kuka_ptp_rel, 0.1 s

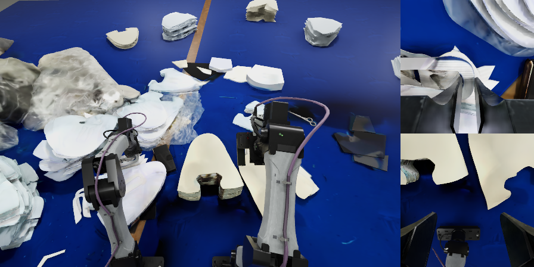R joints -10 86 109 -87 -5 -9, 273 -233 313, 45 -1 -89, 0 -100 0, 87. L joints 10 125 94 -33 -5 -10, 478 285 39, 41 16 -90, 37 -93 0, 17. Camera -49 -56 873, 62 1 -78, 0 -100 -1

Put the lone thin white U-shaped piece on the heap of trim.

L: PTP_REL {A1 0.00, A2 0.04, A3 0.05, A4 0.01, A5 0.00, A6 -0.02}
L: GRIP(0.0)
